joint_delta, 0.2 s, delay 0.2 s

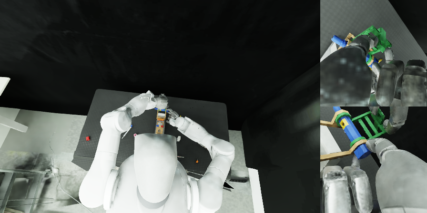R joints 74 -34 -12 74 44 -26 -4, 556 -47 115, 63 77 -5, 8 0 100, 22, tips -41 -82 195, -39 -111 195, -21 -77 97, -3 -80 91, 17 -87 79. L joints 102 -1 -59 48 -131 -40 0, 598 -7 161, 64 -8 -76, -1 -100 10, 23, tips -43 85 193, -41 113 193, -20 80 100, 0 82 92, 19 85 84. Camera 52 -12 1242, 43 2 -90, 10 -99 2

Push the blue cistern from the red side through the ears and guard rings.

R500500500500500500500478t500500500i500499500m500500500 L558473497602489529468504t500500500i500500500
